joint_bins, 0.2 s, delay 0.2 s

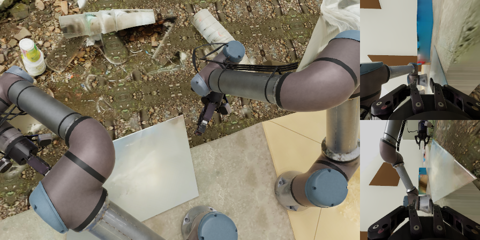R joints -63 -130 -102 -128 158 89, 316 95 255, -76 65 1, 1 2 -100, 41. L joints 125 -25 48 -24 -87 90, 308 592 256, -84 -54 -2, 1 2 -100, 40. Camera 160 386 1232, 21 -23 -95, -33 -93 15

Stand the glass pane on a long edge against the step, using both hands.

128 127 127 127 130 128 116 129 129 126 129 128 128 118
